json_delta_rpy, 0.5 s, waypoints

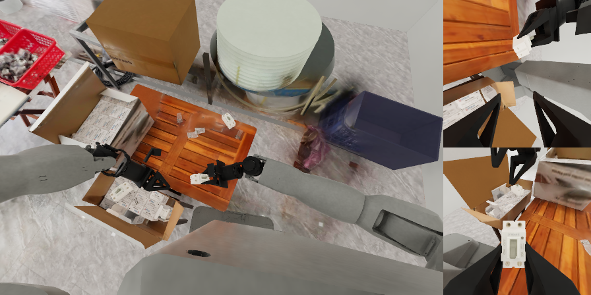R 274 166 161, -26 86 -43, 96 28 -1, 31. L 218 292 230, -16 -69 -71, -27 -66 70, 56. Base. Head 9 69. Camera 150 70 873, 35 6 -93, 16 -99 0

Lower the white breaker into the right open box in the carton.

{"right": {"position": {"x": 0.1, "y": 0.0, "z": 0.0}, "grip": 0.29}, "left": {"position": {"x": 31.9, "y": -23.3, "z": 5.7}, "rotation": {"roll": -1.5, "pitch": 13.1, "yaw": 20.2}, "grip": 0.61}, "head": {"pan": 0.0, "tilt": 0.1}}
